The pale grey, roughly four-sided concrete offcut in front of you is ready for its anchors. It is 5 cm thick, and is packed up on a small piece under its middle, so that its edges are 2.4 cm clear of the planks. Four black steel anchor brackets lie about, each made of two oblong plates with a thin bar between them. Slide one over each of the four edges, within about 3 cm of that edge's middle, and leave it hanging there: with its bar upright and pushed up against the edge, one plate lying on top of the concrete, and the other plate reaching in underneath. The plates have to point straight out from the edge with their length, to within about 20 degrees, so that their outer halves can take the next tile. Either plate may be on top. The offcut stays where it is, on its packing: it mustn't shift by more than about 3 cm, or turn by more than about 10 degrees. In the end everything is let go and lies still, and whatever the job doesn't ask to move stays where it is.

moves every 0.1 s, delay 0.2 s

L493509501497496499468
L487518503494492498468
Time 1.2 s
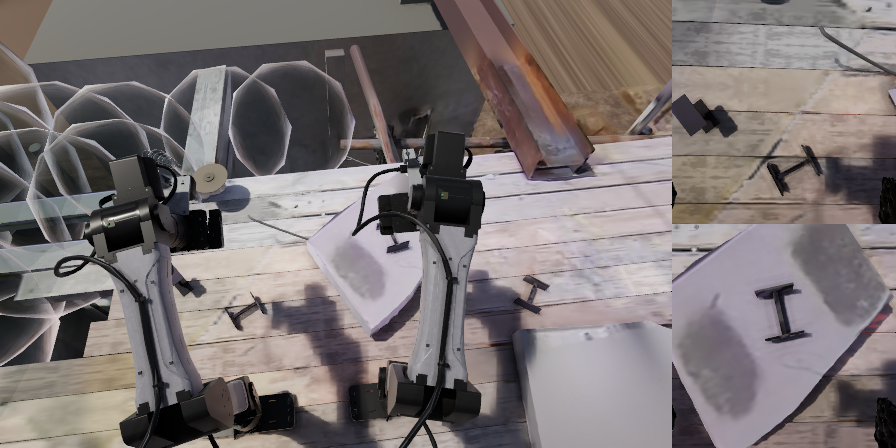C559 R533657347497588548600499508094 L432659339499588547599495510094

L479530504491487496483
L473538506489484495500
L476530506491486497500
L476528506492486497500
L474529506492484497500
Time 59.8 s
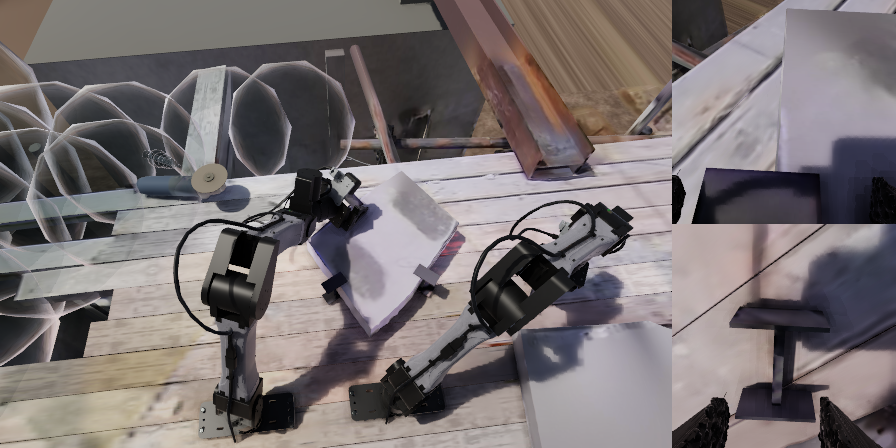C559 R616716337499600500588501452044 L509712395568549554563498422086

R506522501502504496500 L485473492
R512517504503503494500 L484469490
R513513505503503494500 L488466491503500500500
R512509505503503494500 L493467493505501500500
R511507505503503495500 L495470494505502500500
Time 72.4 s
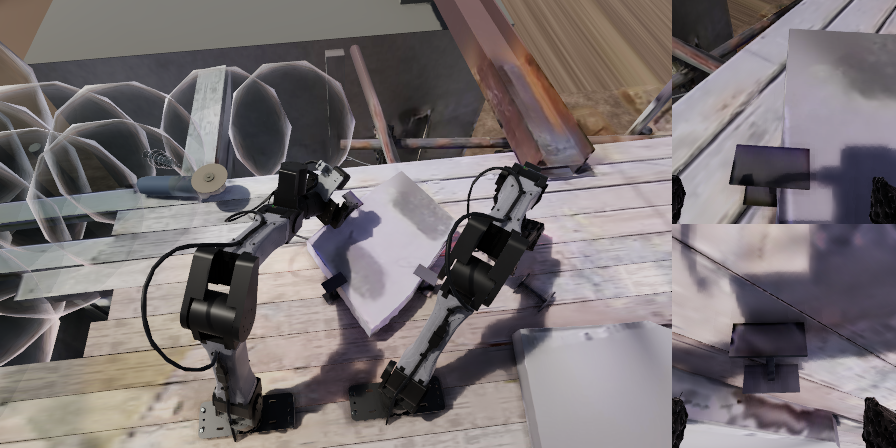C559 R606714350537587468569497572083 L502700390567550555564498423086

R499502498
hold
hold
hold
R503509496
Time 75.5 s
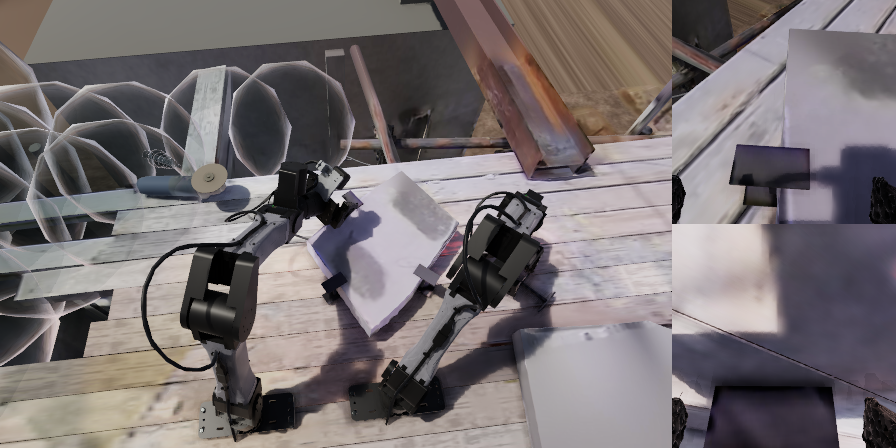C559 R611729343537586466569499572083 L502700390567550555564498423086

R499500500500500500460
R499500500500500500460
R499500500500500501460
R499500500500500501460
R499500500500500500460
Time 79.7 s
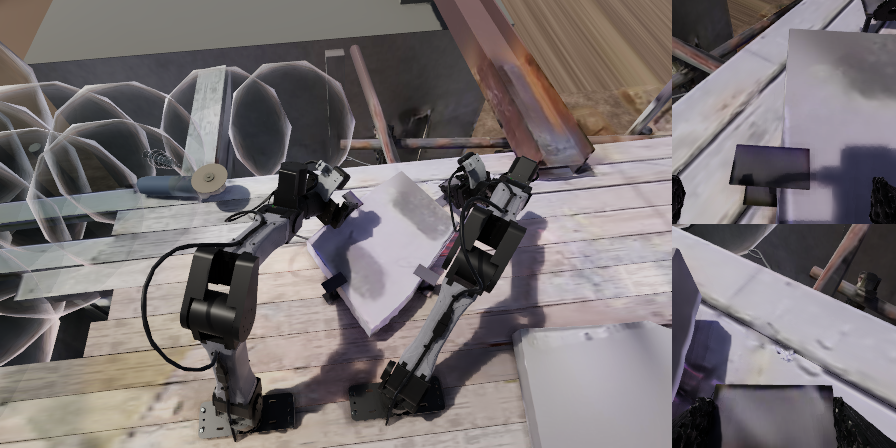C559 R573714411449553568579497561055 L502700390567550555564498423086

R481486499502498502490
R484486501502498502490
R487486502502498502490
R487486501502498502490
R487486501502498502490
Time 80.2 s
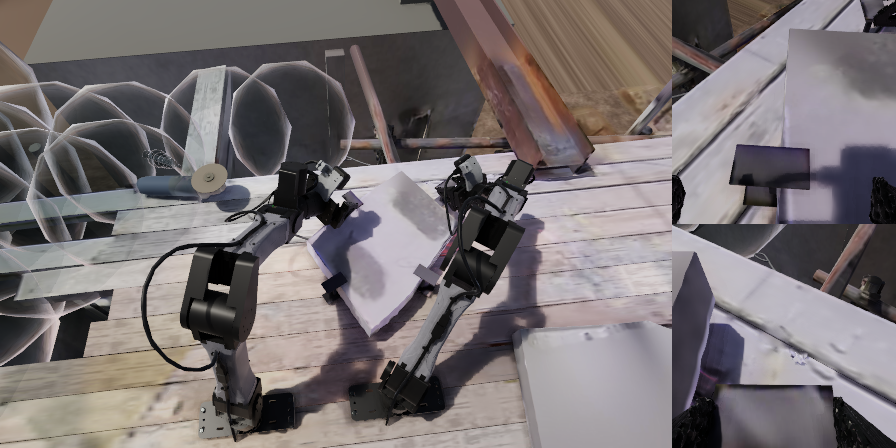C559 R570714410449552568579497561055 L502700390567550555564498423086

R487486501502498502490
R489486502502498502490
R494486502
R498487501
R502487500
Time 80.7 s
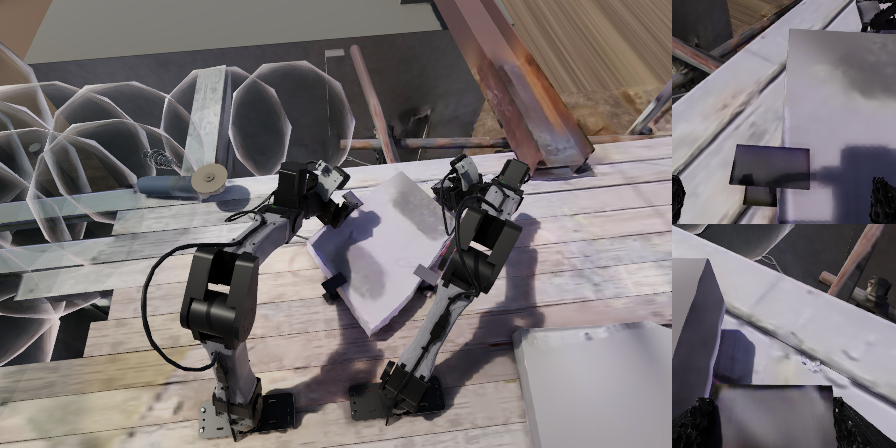C559 R567714410447552567578499562055 L502700390567550555564498423086

R502488501
R502488501503499499490
R502490502503499499490
R502493502
R502494503503499499490
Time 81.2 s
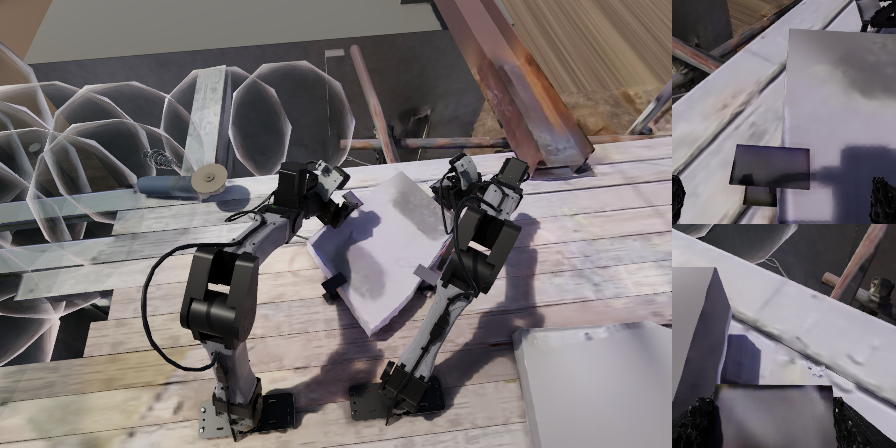C559 R566713409447552567578500562055 L502700390567550555564498423086

R502495503
R501495503
R502496503
R502496503
R502497502
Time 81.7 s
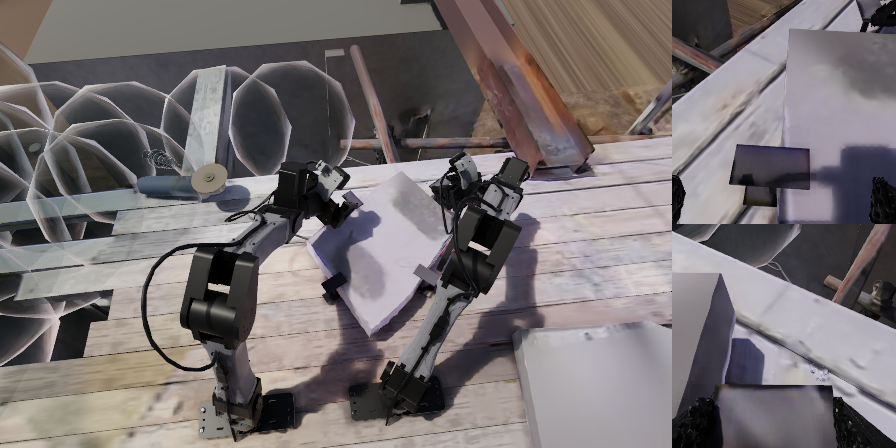C559 R566712409446551567578500563055 L502700390567550555564498423086

R501499501
hold
hold
R498500499
R496500497
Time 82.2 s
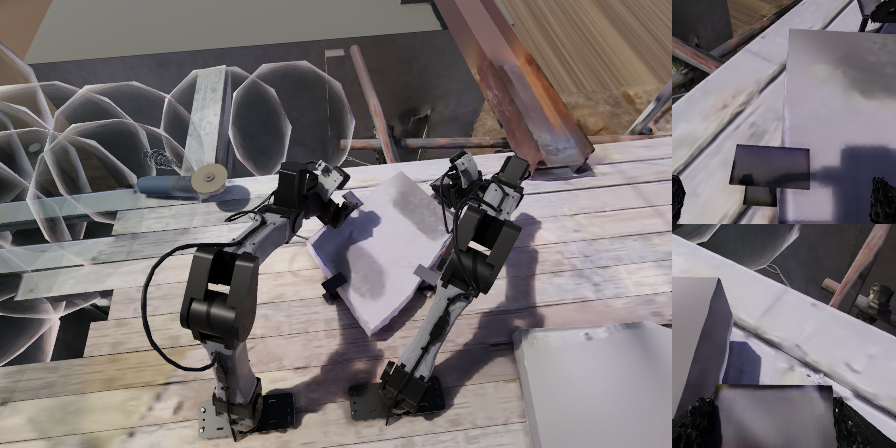C559 R566711410446550567578499563055 L502700390567550555564498423086

R494501495
R492504493
R490508491
R492510492
R491511493
R490510493
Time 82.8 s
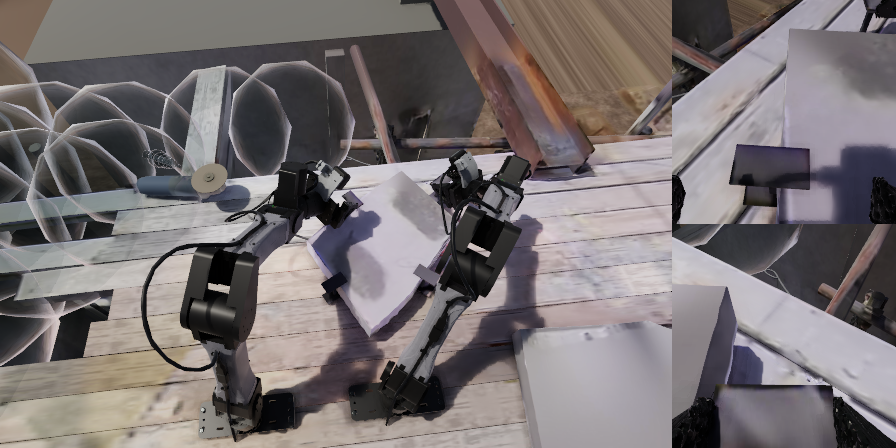C559 R565709408447550569578496563055 L502700390567550555564498423086

R490510493
R492509495497501501490
R494509497497501501490
R495510497497502501490
R495511496497502502490
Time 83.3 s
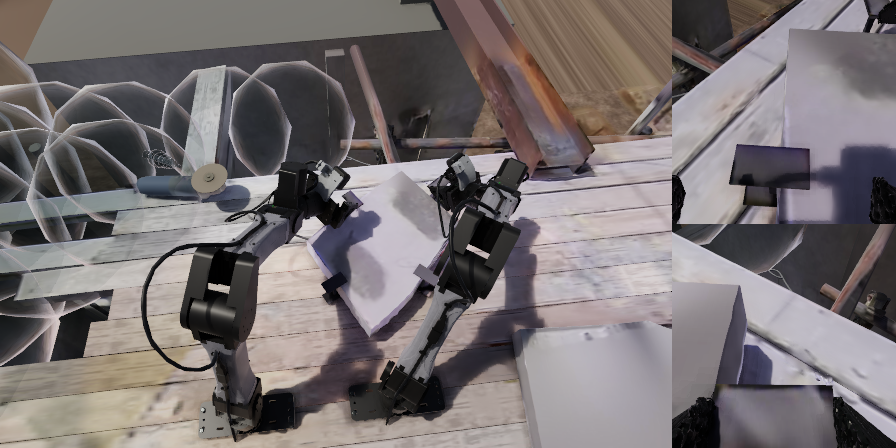C559 R564709407447549569577495563055 L502700390567550555564498423086

R496511496496502502490
R498509498497501501490
R499506499
R500505499
R501505499
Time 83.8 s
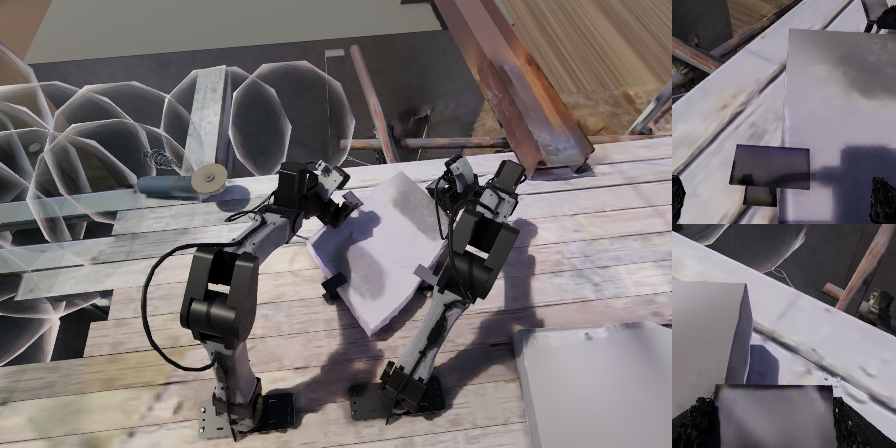C559 R563710406447549569578496563055 L502700390567550555564498423086

R501504500
R501503500
R500503500
R500502500
R500502500
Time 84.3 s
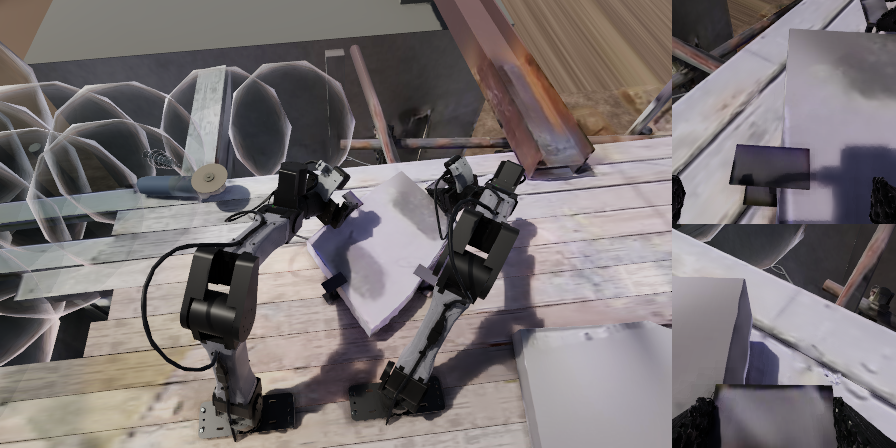C559 R563711406447550568578497563055 L502700390567550555564498423086

R500502500
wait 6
R496502497
R493502495
R490502493
R489500492
R487501491
R488501492
R488501492
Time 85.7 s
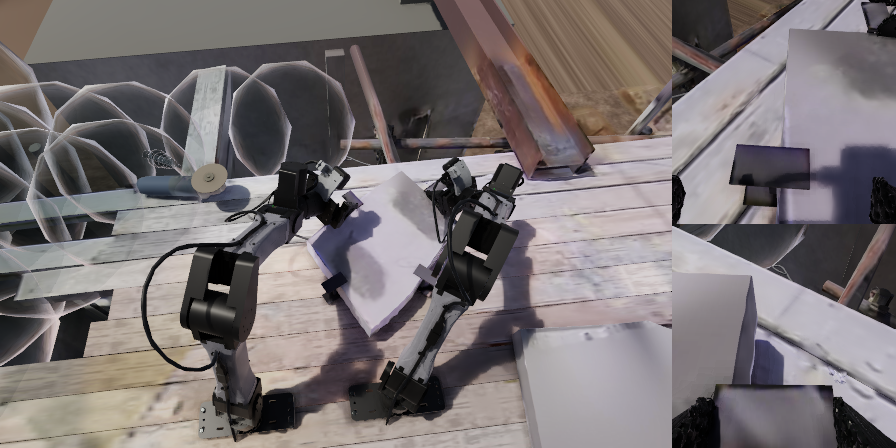C559 R562711405448550569578495562055 L502700390567550555564498423086

R488502492
R488502492
R491502494
R493502496
R494502496
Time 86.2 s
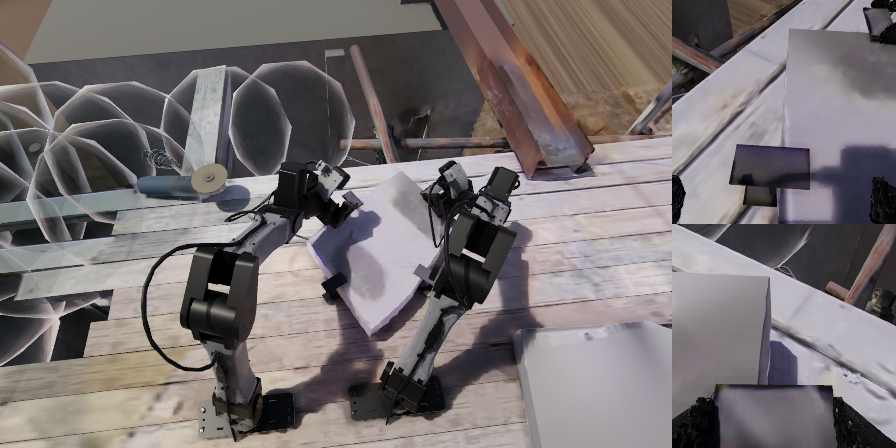C559 R559711403448549569578495563055 L502700390567550555564498423086

R494502496
R494502496
R494502497
R496502497
R497502497
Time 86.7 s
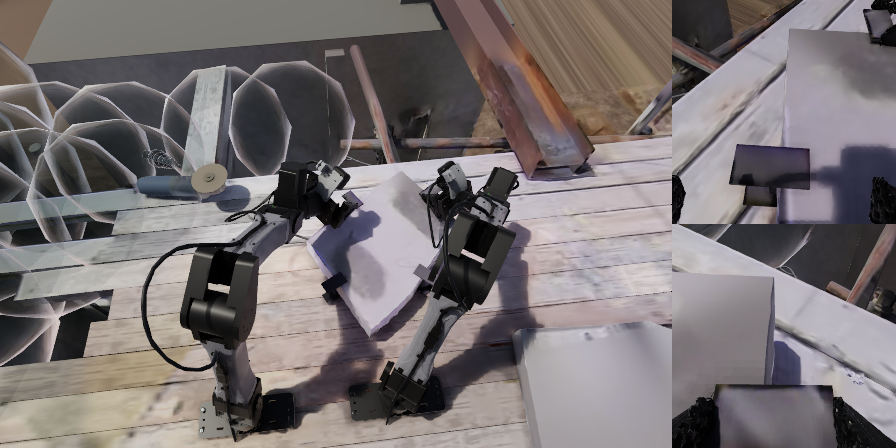C559 R558711403448550569578495562055 L502700390567550555564498423086

R497502498
R497502498
R498501498
R498501498
R498501499
R497501499
R498501499
R498501499
R498501499
R498501499
R498501499
R498501499
R498501499499500501531
R498501499499500501531
R498501499499500501526
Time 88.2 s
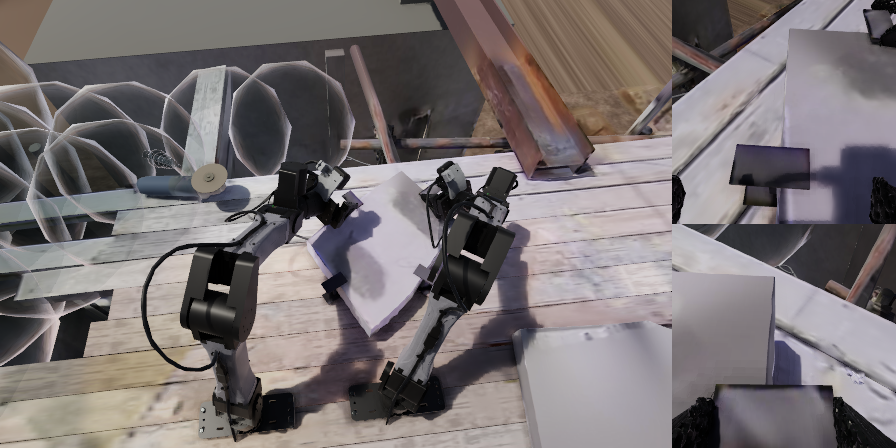C559 R558711403448550569578495562059 L502700390567550555564498423086

R503500501
R507500502502501498500
R507499502502501498500
R507499502502501498500
R506500502502501498500
R506500501
R505500501
R504500501
R503500502
R503500502
R503500502
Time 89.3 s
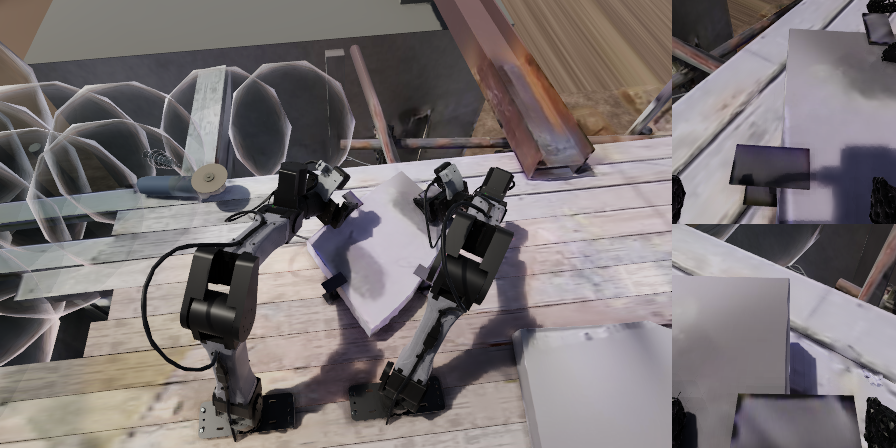C559 R556712402446550567578499563085 L502700390567550555564498423086

R503500501
R503500501
R503500501
R503500501
R503500501
R502500501
R503500501
R506493498501500498500
R510485495
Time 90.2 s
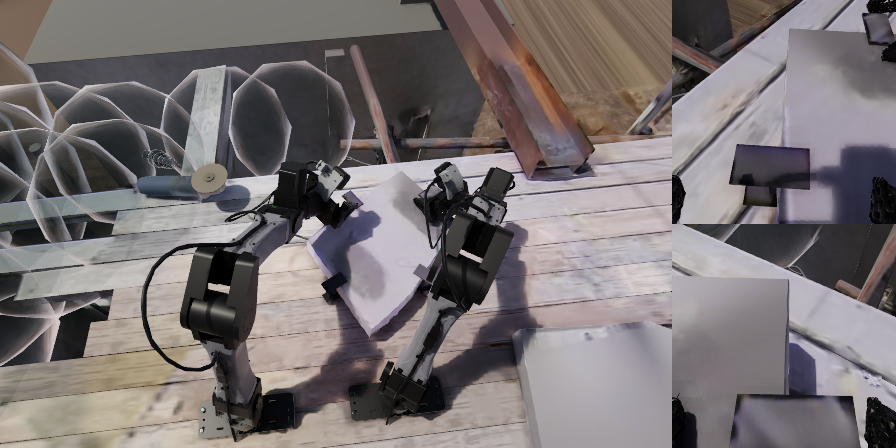C559 R556712402446550568578498563085 L502700390567550555564498423086

R514474489
R517464483
R513458483
R505453485
R497461491502497500500
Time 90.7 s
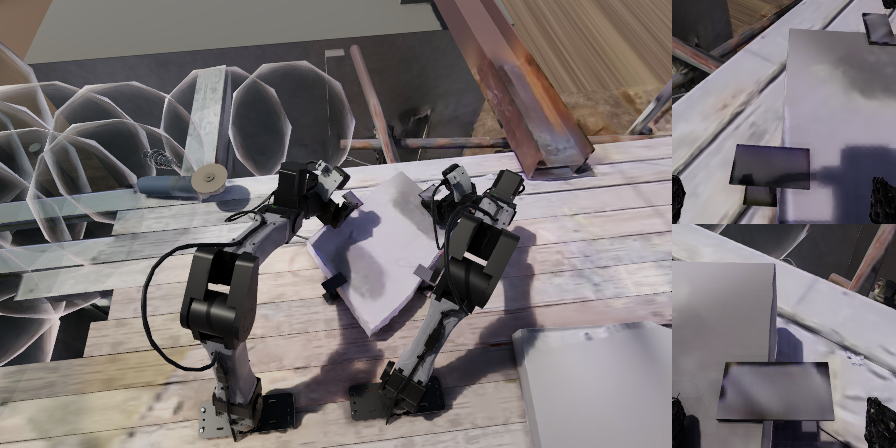C559 R563709398449552569579497561085 L502700390567550555564498423086

R493471494502497501500
R492479497501497502500
R493481498501498502500
R494480499502498502500
R494480500502498502500
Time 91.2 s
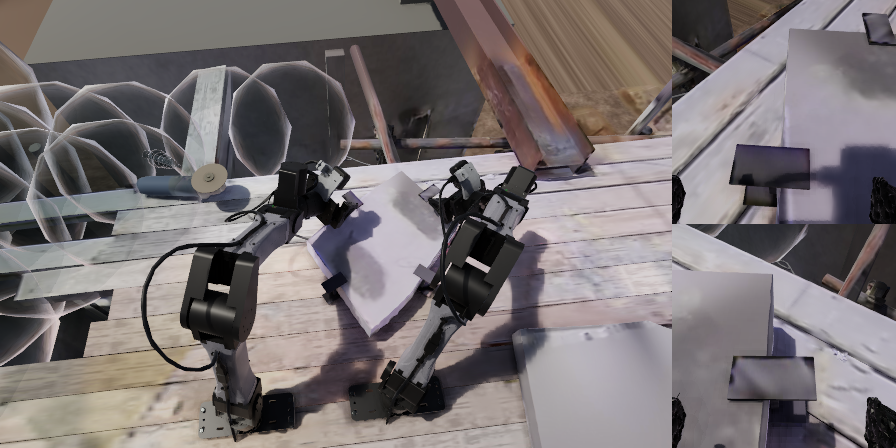C559 R564704396450552569579495562085 L502700390567550555564498423086

R495480500503498502500
R496483501503498501500
R495490500502498502500
R496496500
R497501500
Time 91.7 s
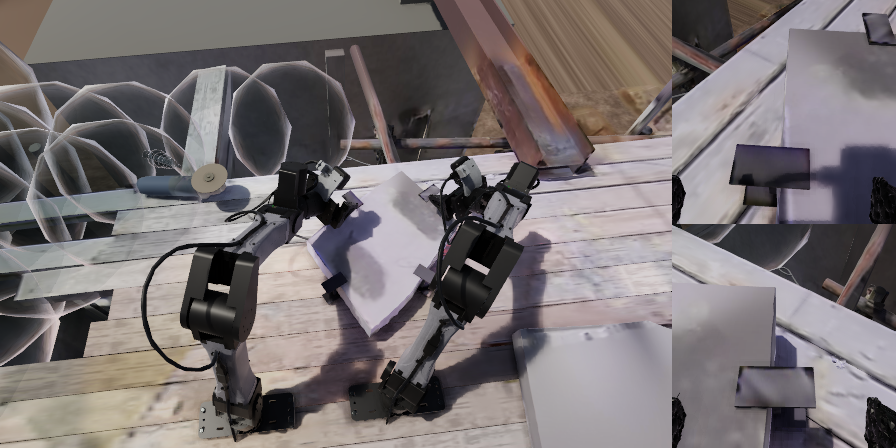C559 R563700396449552569578495562085 L502700390567550555564498423086

R498501501
R499502501
R500502501
R501502501
R501502501
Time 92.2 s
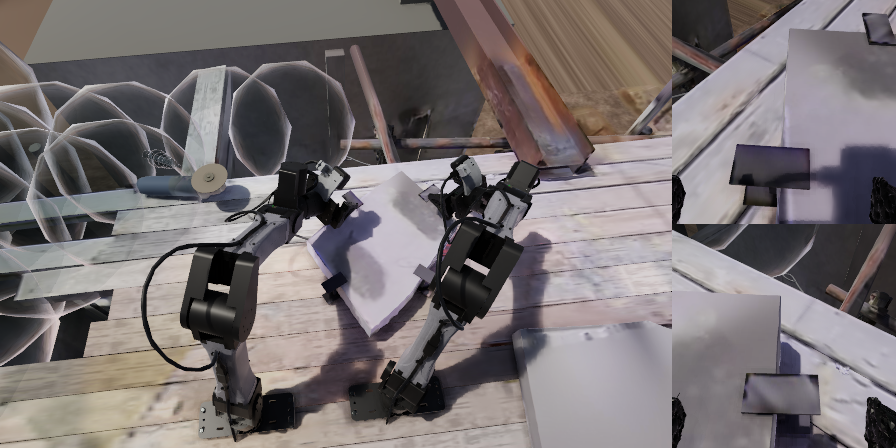C559 R562699396447550569578496563085 L502700390567550555564498423086

R501502501
R501503500
R501503500
R500503500
R500503500
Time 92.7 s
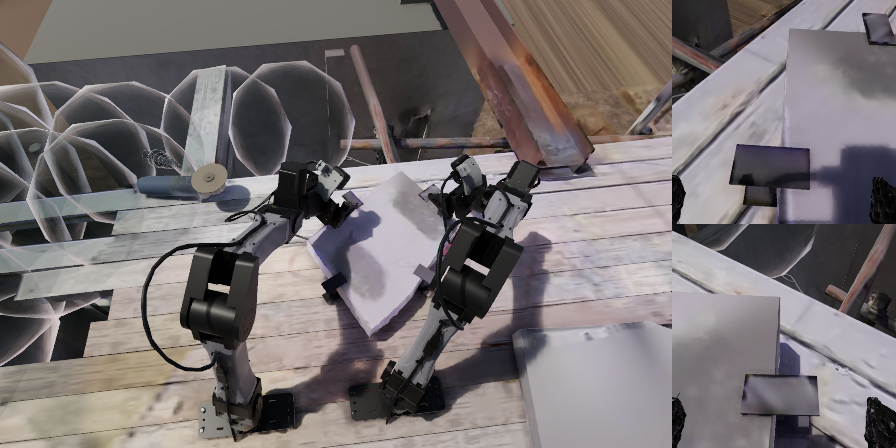C559 R562698396447550569578495563085 L502700390567550555564498423086

R500503500
R500503500
R500503500
R501503500
R501503500
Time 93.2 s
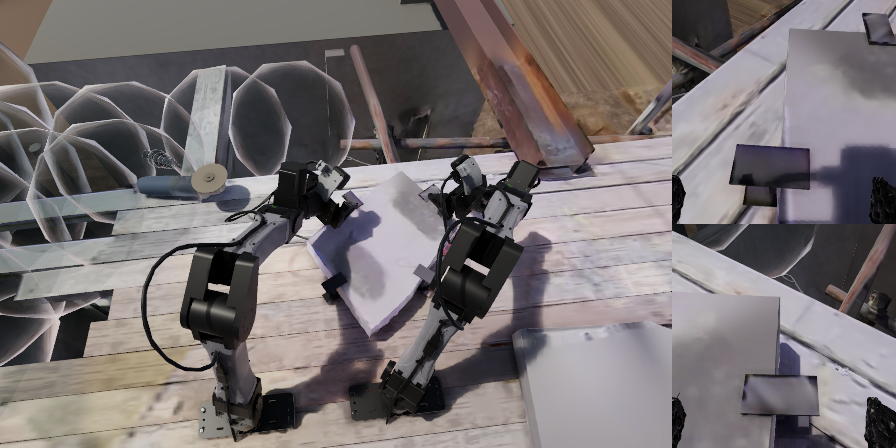C559 R562698396447550569578495563085 L502700390567550555564498423086

R500503500
R500503500
R500503500
R500503500
done
